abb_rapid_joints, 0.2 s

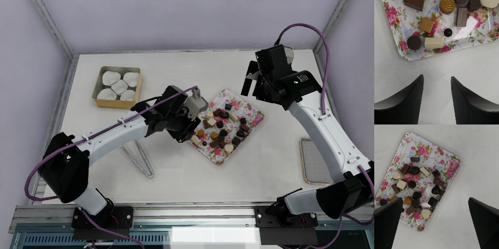R joints 22 79 86 -57 20 32, 327 -216 258, 68 -9 -72, -25 -96 -11, 87. L joints -43 91 66 -29 11 7, 262 21 115, 29 -53 -80, -82 -57 8, 35. Camera -171 0 948, 49 2 -87, 0 -100 -2
T_ROB_R: MoveAbsJ [22.4,79.0,85.6,-56.8,20.4,31.6], vmax, fine, tool0;
T_ROB_R: g_MoveTo 87.4;
T_ROB_L: MoveAbsJ [-43.2,90.7,66.0,-29.2,11.1,6.8], vmax, fine, tool0;
T_ROB_L: g_MoveTo 35.3;

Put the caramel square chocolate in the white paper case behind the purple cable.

T_ROB_L: MoveAbsJ [-43.3,102.2,77.0,-32.8,16.3,27.4], vmax, fine, tool0;
T_ROB_L: g_MoveTo 34.6;
